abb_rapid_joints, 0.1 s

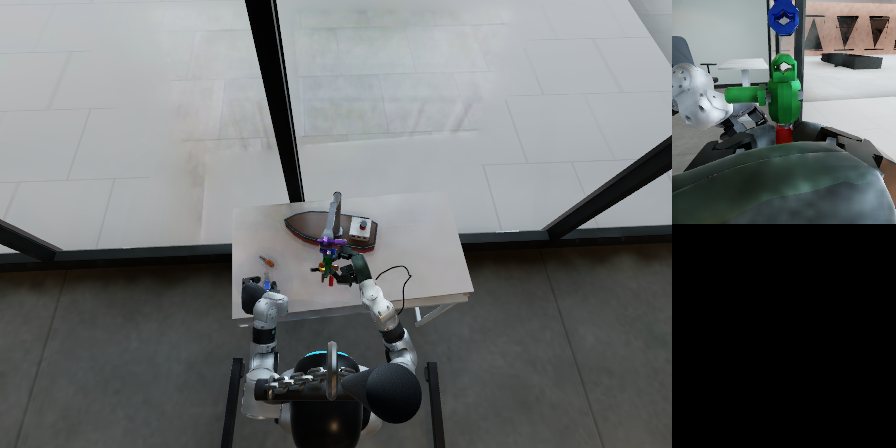R joints -25 -19 13 -26 27 56 -15, 318 -4 198, 14 99 0, 99 -14 -1, 12, tips -28 77 130, -23 91 128, -57 44 58. L joints -21 10 4 -14 -40 86 92, 305 192 86, 73 -20 -66, 27 96 2, 35, tips 24 55 122, 24 94 126, 50 34 46. Camera 26 -8 1100, 42 -2 -91, -2 -100 1
T_ROB_R: MoveAbsJ [-25.5,-18.9,12.8,-26.3,26.8,55.5,-15.0], vmax, fine, tool0;
T_ROB_R: g_MoveTo 12.2;
T_ROB_R: Set_thumb [-27.9,76.8,129.6];
T_ROB_R: Set_index [-23.0,90.7,127.6];
T_ROB_R: Set_middle [-57.2,43.9,57.7];
T_ROB_L: MoveAbsJ [-20.9,9.8,4.4,-14.2,-40.4,85.7,91.8], vmax, fine, tool0;
T_ROB_L: g_MoveTo 34.6;
T_ROB_L: Set_thumb [24.4,55.0,122.4];
T_ROB_L: Set_index [24.0,93.9,126.3];
T_ROB_L: Set_middle [49.7,34.2,46.3];

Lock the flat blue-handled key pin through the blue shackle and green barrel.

T_ROB_R: g_MoveTo 0.0;
T_ROB_R: Set_index [-23.0,90.8,127.6];
T_ROB_L: MoveAbsJ [-26.9,5.2,10.6,-3.8,-34.2,91.4,91.9], vmax, fine, tool0;
T_ROB_L: g_MoveTo 41.4;
T_ROB_L: Set_thumb [24.4,55.2,122.4];
